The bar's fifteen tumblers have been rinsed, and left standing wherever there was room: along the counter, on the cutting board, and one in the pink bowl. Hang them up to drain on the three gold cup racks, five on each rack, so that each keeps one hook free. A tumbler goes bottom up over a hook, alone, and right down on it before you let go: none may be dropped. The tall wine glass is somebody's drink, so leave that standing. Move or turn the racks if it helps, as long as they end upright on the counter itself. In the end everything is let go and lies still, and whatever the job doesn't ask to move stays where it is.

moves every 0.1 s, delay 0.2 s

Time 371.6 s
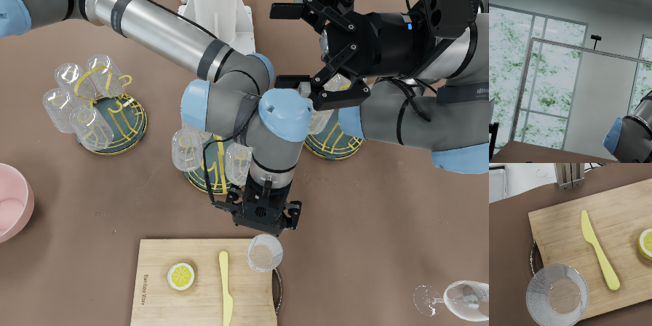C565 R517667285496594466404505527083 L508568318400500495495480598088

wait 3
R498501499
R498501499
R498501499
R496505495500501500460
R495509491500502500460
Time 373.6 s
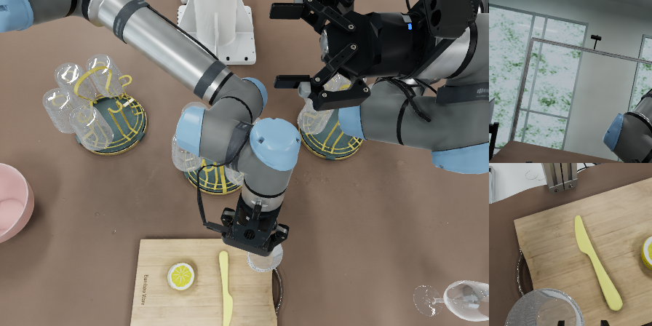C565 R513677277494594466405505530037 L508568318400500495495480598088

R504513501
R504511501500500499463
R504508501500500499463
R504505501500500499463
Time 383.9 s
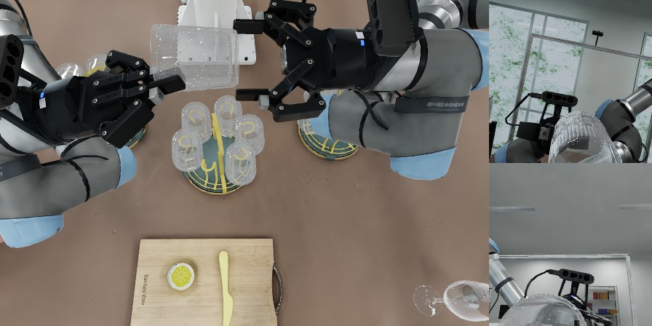C565 R486573309593466511511499401009 L497574318400500495495480598088

L494501500500500499460
L495501500500500499460
R501499501500500500535 L496500500500500499460
R502499501500500500535 L497500500501500500460
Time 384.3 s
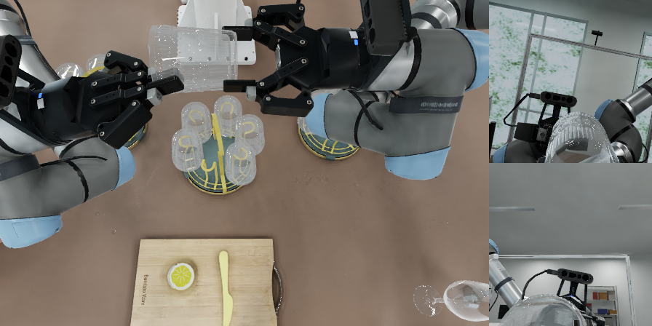C565 R485573308593466511511499401009 L495574318400500495495480598067

R502498502500500500535 L497499500
R503497502500500500535 L497498500
R502498501500500500528 L504498501
R501499501500500500513 L510498501
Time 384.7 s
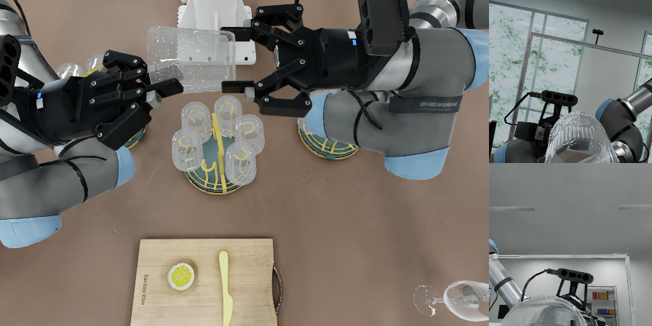C565 R485572309593466511511499401031 L495574318400500495495480598067

R501499501 L516498502
L520498501
L522498501
L520499501
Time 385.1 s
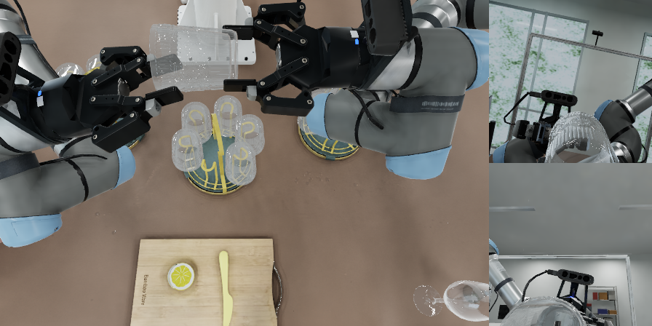C565 R486572309593466511511499401044 L497574318400500495495479598067

R500499500508499503506 L517498500499497494490
R500498499515498506506 L515497500500495489490
R500497499523497509512 L512496499500492484490
R500496499527496511512 L511495499500491481490
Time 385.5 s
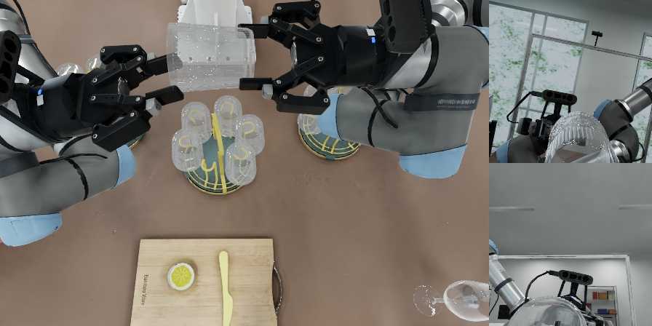C565 R486572309594467510511502401044 L501573318400502494494479598067

R499495499529496512515 L511495499500491479490
R499496499530496512513 L511495499501491479490
R499497499524497510509 L509496500501493483490
R499497499522498509513 L508497500501493484490
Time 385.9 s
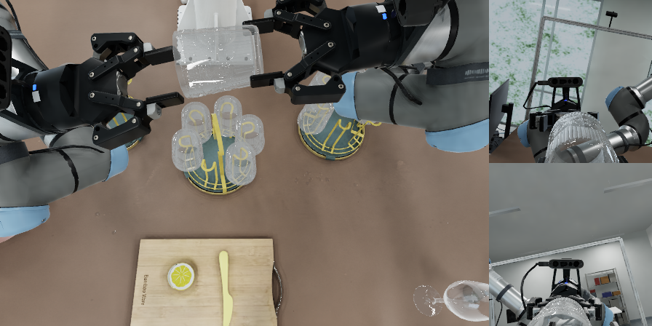C565 R486571309596474506513526404056 L503572318402518487484481597067

R499497499521498509509 L508497500501493485490
R499497499520498508506 L507497500500494486490
R499497499519498508512 L507497500500494486490
R499497499519498508508 L507497500500494487490
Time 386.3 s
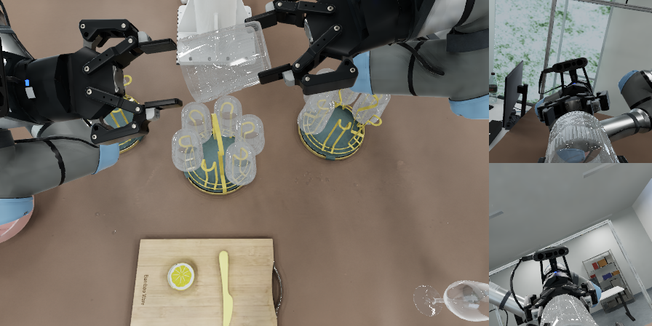C565 R486570309598481504512544411067 L505571318407531482475483595067

R499497499517498508506 L507497500500494488490
R499497500516498507506 L507497500500495489490
R499498500515498506509 L506497500500495490490
R499498500514498506507 L506498500500496490490
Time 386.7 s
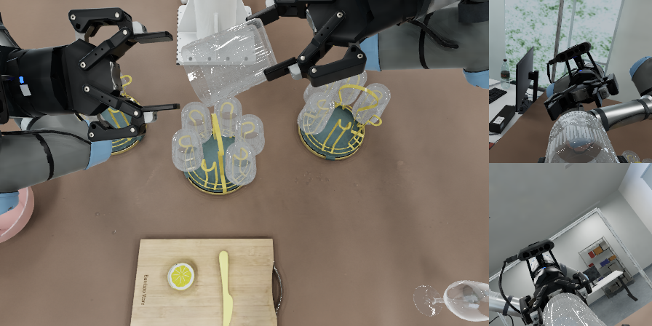C565 R486570309599487503510558419075 L506571318411540477469485594067

R499498499513499505507 L506498500500496491490
R499498499512499505507 L506498500501496491490
R499498499512499505500 L506498500501496491490
R499498499510499504500 L505498500500497493490
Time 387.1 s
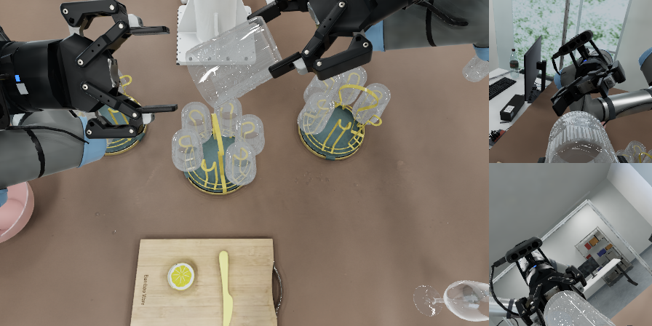C565 R486569309600492504508568427082 L507570318416548474464488593067

R499498499510499504506 L505498500500497493490
R499498499510499504506 L504498500500497493490
R499498500511498505506 L505498499500497492490
R500497500512498505506 L505497499500496491490
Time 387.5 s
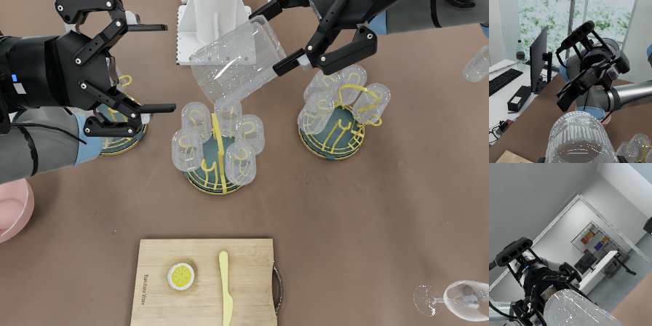C565 R486569309600495504506574433082 L508570318420553472461489592067

R500497500512498505500 L504496500500496491490
R501497500509499504500 L503497500500497493490
R500497500506499503500 L503497500500498495490
R500497500503500502500 L502498500
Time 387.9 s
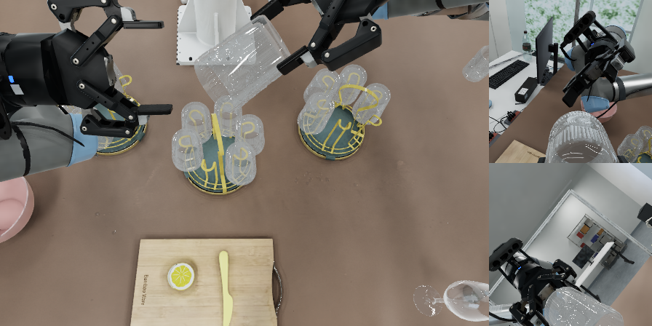C565 R485569309600499505504581441087 L509569318425559470458492590067

R500497500 L501498500
R501498500
R500498499
hold
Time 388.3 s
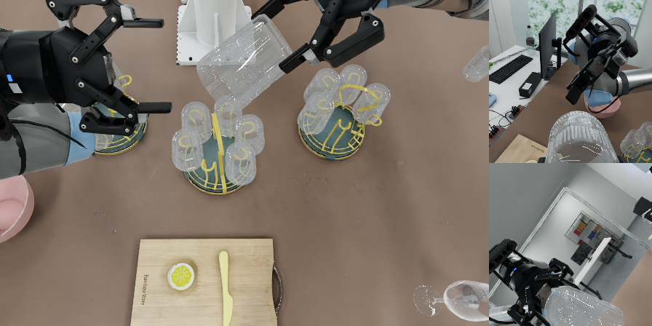C565 R486569309600500505503582442087 L509569318426560469457493590067

hold
hold
hold
hold
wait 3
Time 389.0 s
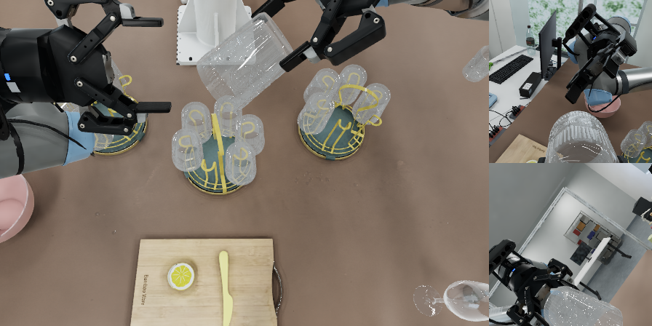C565 R485568308600501505502582442087 L509569318426560469457493590067

hold
L502505499501499500490
L507514500505495499490
L516529500510490497490
L526548502516483494490
L537567507521477491490
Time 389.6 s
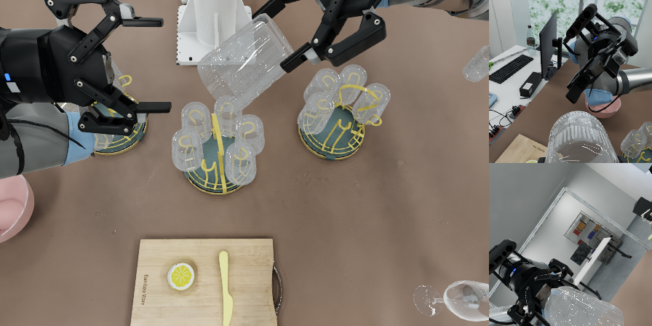C565 R485568308600500505502582442087 L510570317427561469455492589067

L550584512526472487490
L563597520529467484490
L575605530531464481490
L562582527524471485490
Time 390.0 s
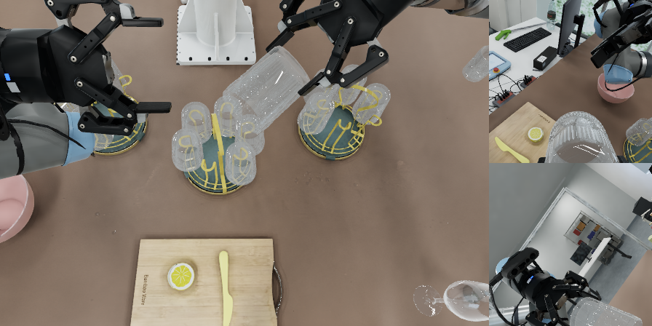C565 R485568308600500505502582442087 L522590319441574468434479572067

L569583535525470483490
L577583543525469481490
L587585553526467478490
L570566545520474482490
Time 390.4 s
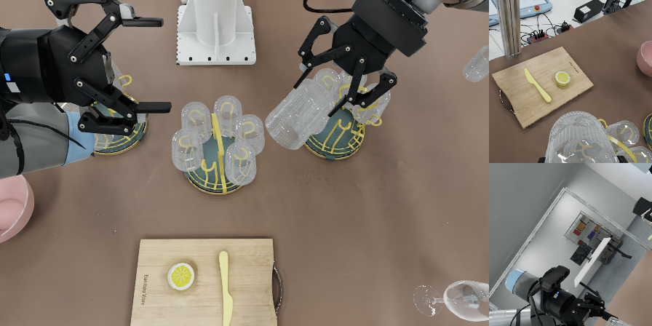C565 R485568308600500505502582442087 L536608326458586472417476551067

L573562551519475481490
L572554553517477481490
L572549555517478480490
L566541552515480482490
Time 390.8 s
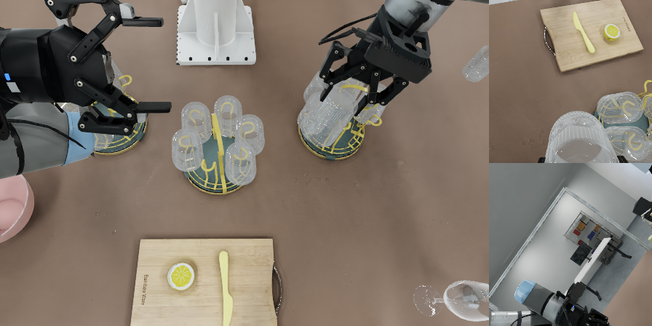C565 R485568308600500505502582442087 L554625337479596481405484526067

L552530542511485486490
L535519529507490490490
L521511518504494494490
L511506510502497497490
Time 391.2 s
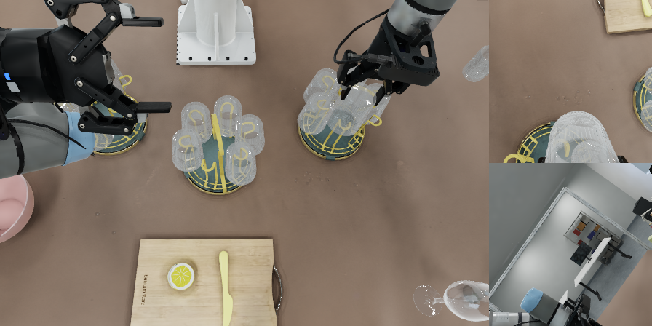C565 R485568308600500505502582442087 L570635349495599490400496509067

L505503506
L502502503
L501501503
L500501502
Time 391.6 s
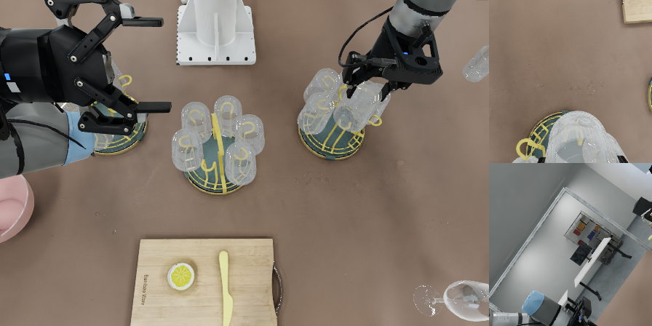C565 R486568308600500505502582442087 L572636351497600491400498507067

hold
hold
hold
hold
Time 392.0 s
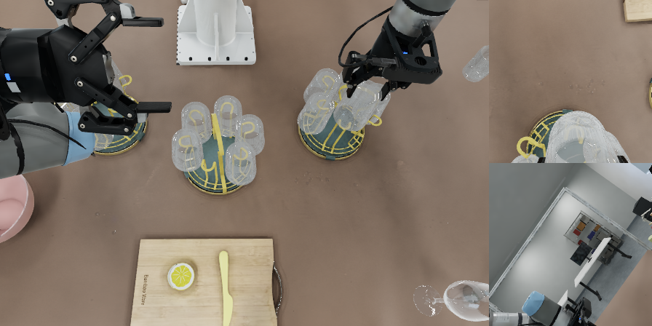C565 R486568308600500505502582442087 L572636351497600492400498507067

hold
L500506498
L500511497
L500517496
L501521497
L501523498
L501524498
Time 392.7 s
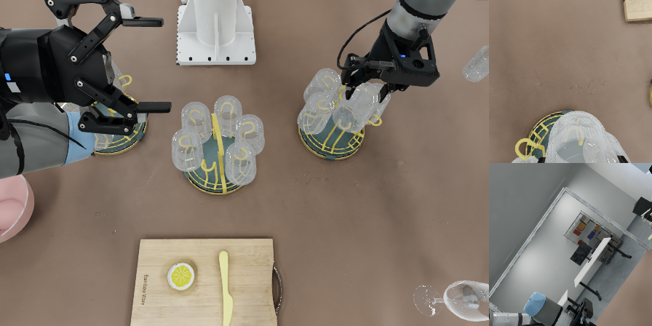C565 R485568308600500505502582442087 L572639351497600492400498507067

L501525499
L500525499
L500526500
L500526500
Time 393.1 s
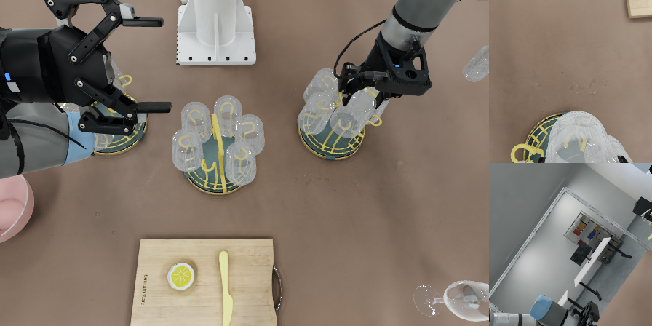C565 R485568308600500505502582442087 L572644351497600492400498507067

L500526500
L501520500
L501520499
L501520499
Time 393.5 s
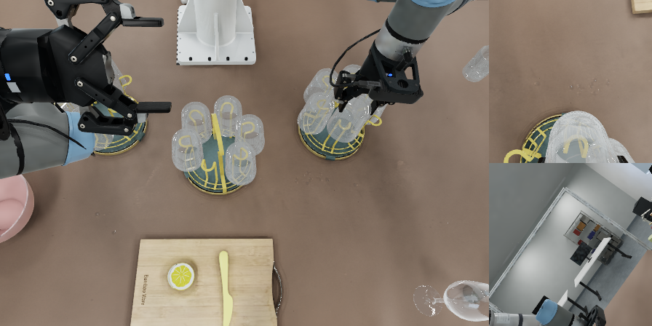C565 R485568308600500505502582442087 L572650351497600492400498507067

L501522499
L500523499
L500524500
L500525500
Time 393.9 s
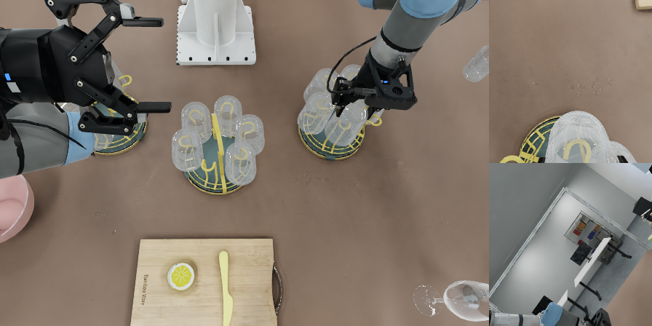C565 R485568308600500505502582442087 L572655350497600492400498507067

L500525500
L501526500
L501523500
L501520500
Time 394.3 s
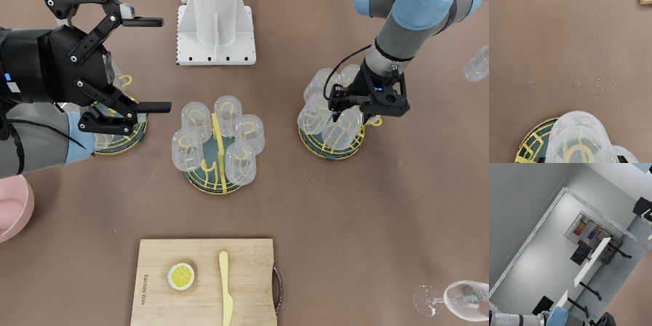C565 R485568308600500505502582442087 L572661351497600492400498507067

L501516499
L500513499
L500510499
L500508500
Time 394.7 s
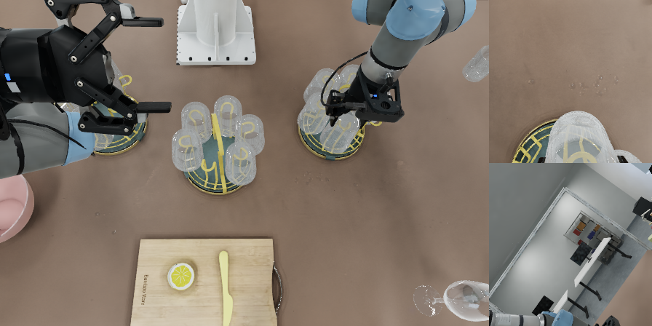C565 R485568308600500505502582442087 L572665351497600492400498507067

L500506500500500500514
L501505500500500500512
L501503500500500500512
L501501500500500500512
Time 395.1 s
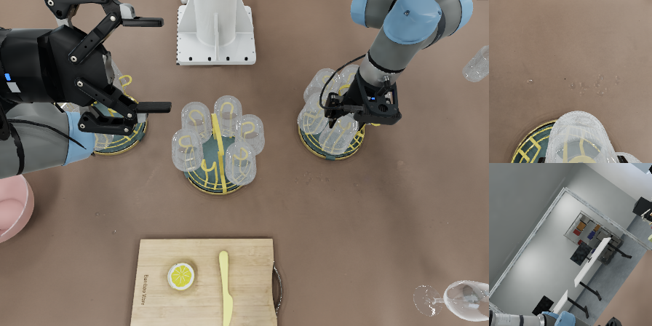C565 R485568308600500505502582442087 L572667351497600492400498507069

L501494499500500500509
L501488500
L500482500
L500477499
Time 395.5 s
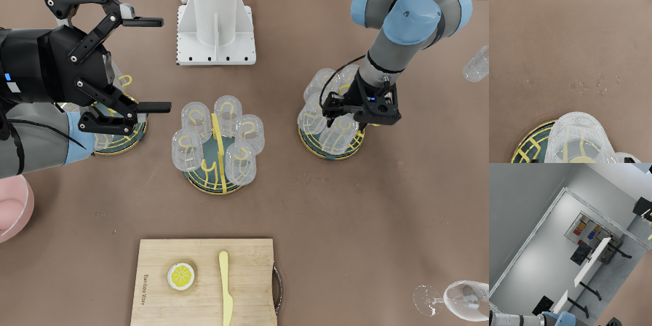C565 R485568308600500505502582442087 L572667351497600492400498507079

L500475499
L500475498
L501474498
L501474499
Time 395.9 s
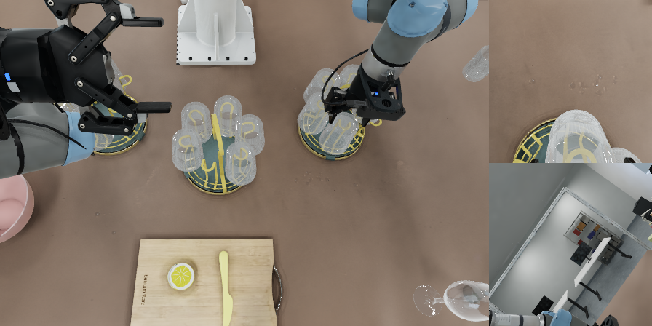C565 R485568308600500505502582442087 L572662351497600492400498507079

L501474499
L500474499
L500474499
L500474499
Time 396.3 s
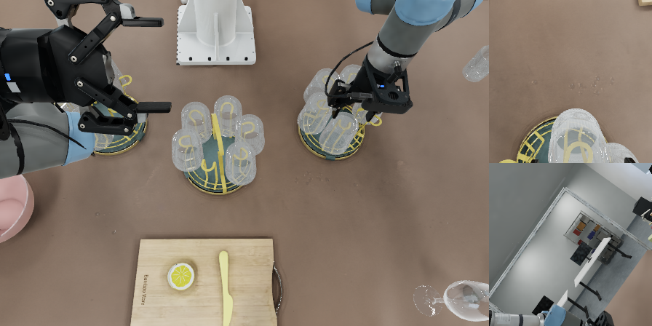C565 R485568308600500505502582442087 L572655351497600492400498507079

L500474499
L500474499
L500474499
L501474499
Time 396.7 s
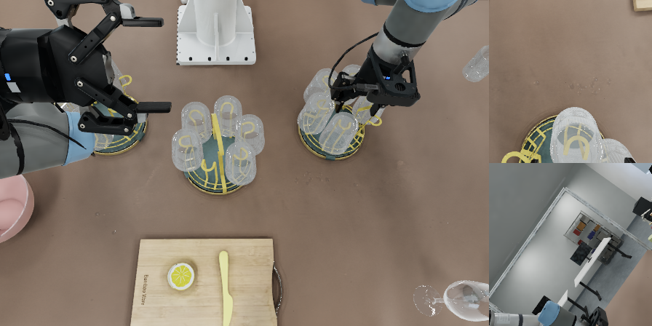C565 R485568308600500505502582442087 L572650351497600492400498507079

L501480499
L501486499
L501492499
L500496499
